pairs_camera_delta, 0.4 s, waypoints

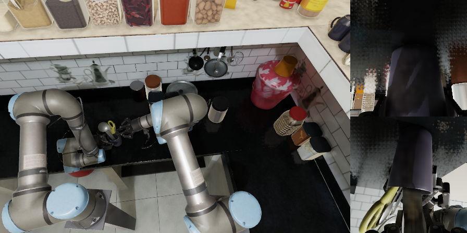R -350 99 1175, -90 36 24, 25 89 -39, 27. L -397 144 1242, 76 -6 64, -46 -75 48, 73. Camera 1199, 3 -55 -84

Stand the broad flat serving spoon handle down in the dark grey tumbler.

R: position x=+0 y=+0 z=+0 rotation rx=-0.5 ry=+0.0 rz=+0.0 grip=+20 | L: position x=+0 y=+0 z=+0 rotation rx=+0.2 ry=-0.1 rz=+0.2 grip=-40
